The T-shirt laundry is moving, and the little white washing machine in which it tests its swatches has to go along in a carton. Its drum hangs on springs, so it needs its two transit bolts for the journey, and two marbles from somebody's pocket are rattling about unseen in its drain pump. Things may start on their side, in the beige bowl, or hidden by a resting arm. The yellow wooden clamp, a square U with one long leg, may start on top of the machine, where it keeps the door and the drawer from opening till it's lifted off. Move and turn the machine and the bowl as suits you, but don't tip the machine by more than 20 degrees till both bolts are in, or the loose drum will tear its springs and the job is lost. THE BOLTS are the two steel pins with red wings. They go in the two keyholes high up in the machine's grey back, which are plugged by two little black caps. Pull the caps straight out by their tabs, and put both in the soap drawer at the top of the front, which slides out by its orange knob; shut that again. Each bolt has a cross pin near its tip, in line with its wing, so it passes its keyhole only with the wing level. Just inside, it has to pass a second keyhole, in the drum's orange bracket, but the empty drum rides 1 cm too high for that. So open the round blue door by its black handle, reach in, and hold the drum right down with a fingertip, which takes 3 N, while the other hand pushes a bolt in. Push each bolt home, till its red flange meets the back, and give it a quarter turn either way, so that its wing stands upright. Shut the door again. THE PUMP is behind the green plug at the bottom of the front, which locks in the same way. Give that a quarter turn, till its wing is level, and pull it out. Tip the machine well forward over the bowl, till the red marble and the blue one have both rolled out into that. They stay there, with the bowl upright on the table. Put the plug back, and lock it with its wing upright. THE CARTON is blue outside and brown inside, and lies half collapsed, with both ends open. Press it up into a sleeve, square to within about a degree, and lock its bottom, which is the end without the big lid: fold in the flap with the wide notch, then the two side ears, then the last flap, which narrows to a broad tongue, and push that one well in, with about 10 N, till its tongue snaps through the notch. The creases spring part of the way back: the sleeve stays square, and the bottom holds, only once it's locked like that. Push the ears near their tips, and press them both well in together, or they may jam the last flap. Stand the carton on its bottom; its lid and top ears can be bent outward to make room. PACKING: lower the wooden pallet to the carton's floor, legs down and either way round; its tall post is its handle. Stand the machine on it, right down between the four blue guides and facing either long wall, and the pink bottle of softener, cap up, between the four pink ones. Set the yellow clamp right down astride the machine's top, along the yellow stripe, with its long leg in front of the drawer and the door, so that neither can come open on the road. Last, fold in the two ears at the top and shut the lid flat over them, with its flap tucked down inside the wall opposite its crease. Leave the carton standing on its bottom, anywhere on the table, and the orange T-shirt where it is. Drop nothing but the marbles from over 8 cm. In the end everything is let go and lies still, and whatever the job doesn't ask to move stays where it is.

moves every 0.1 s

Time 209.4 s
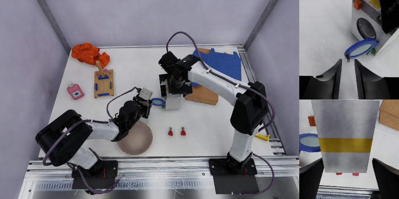C559 R525684365499596529599497512084 L497689361552525581584499446023

R518459472502508497500 L495468490501513503500
R516465463508511498500 L498484495498519508500
R513475458512513496500 L502496500496523511500
R511492465510512495500 L506504500495521510500
R504508469509510494500 L508507497495522509500
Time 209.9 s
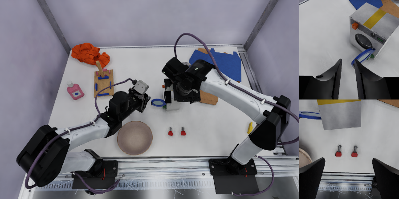C559 R529672349501593536600496506084 L495678362564524573575504434023

R500518474510508494500 L508507495495522507500
R497522470511507493500 L506503498496522506500
R493514479512505497500 L506503498497518505500
R488515486516508501500 L506505497496520504500
R486520491520510503500 L506508497495523504500
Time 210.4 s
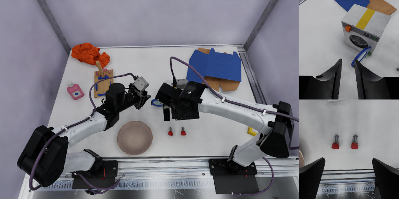C559 R528680335508590542599489503084 L495676363575526560561506421023

R486522492521511503500 L504508499495522503500
R481526491522510505474 L503506499496523502487
R479528494523511507474 L505507495496524500487
R480530496523511508481 L504507495496524500490
R478534499522511511481 L504509498495525498488
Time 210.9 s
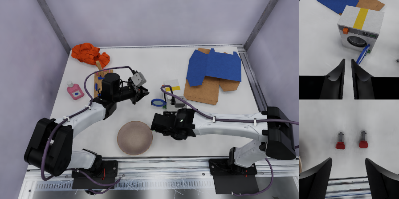C559 R524691326508581558600493496056 L495675366586527543543506410008

R476538503521512513482 L504510499495527497489
R479535507518511512487 L504510498495524496494
R487522508513507506500 L508520499495526495500
R496510509509503500500 L512528500495528493500
R500502509507502498500 L517539501494527494500
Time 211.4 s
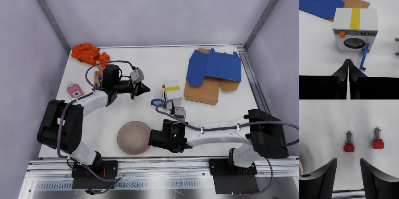C559 R520701325506576565599502489041 L497680371595524520520504402000

R502502508506501497500 L518546498494523496500
R502502507506501497500 L515537492495517497500
R502502507506501497500 L512528486497514497500
R502503507506501497500 L509523483498512497500
R502503507505501497500 L505517476498510497500
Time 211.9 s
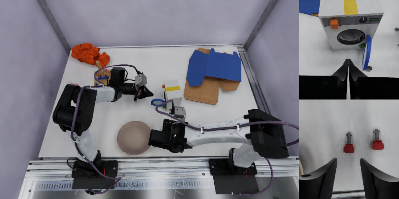C559 R520701325507574566599501489041 L500692371597524507507502400000

R501503506505501497500 L500516468497508498500
R501503504503501497500 L498514460495507498500
R500501502 L499509455495506498500
L504498458498505497500
R498498500 L508494462499505497500
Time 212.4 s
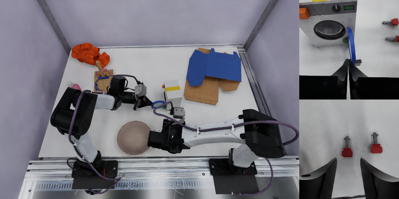C559 R521702327510572569599499488041 L500696359597524503503501400000

R498498500 L507496478497503497500
R498498500 L504500494496500498500
R497498500 L501503515494496499500
R497498500 L500506524494494500500
R497498500 L501508524493495500500
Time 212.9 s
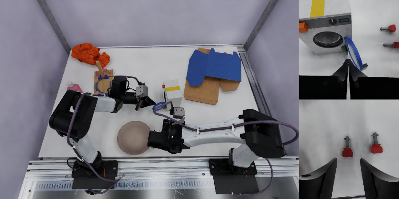C559 R521702327509572569599499488041 L503693360598521504503504400000

R498499500 L501509525493495501500
L501510522493495501500
L502509521493495501500
L501510516493496500500
L503511510493498500500
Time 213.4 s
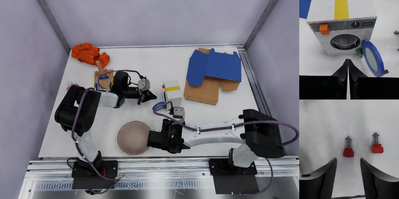C559 R520702327509572569599500488041 L504693368597521509509504400000

L506510506493499500500
L508510504494499501500
L509509503494500501500
L510509501494500501500
L510510501493500500500
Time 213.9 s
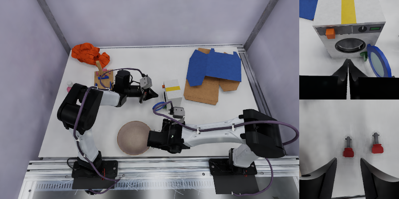C559 R520702327509572569599500488041 L506693371597521511511504401000

L508511500493500500500
L505511500494500501500
L503511500494501501500
L502510500494501501500
L501510499494501501500
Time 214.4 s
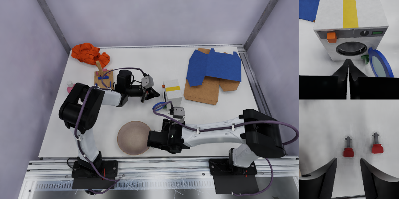C559 R520702327509572569599500488041 L508692371597521512511504401000

L501512497494501501500
L501512497493501501500
L501511496494501501500
L500507497495501500500
L500503496497501500500
